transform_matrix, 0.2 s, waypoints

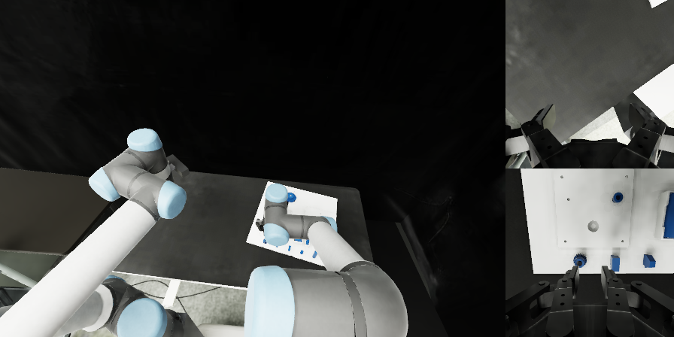R 354 -124 81, 0 0 -100, -27 -96 0, 27. L 335 247 307, 3 0 -100, -68 -74 -2, 85. Camera -127 -43 964, 70 1 -71, 3 -100 3
right matrix: 0.964 -0.266 0.002 0.354 -0.266 -0.964 -0.004 -0.124 0.003 0.003 -1.000 0.081; gripper: 0.027
left matrix: 0.736 -0.676 0.026 0.335 -0.676 -0.737 0.003 0.247 0.017 -0.020 -1.000 0.307; gripper: 0.085

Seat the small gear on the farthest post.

right matrix: 0.964 -0.267 0.002 0.359 -0.267 -0.964 -0.005 -0.109 0.003 0.004 -1.000 0.057
left matrix: 0.736 -0.676 0.026 0.335 -0.676 -0.736 0.003 0.247 0.017 -0.020 -1.000 0.307
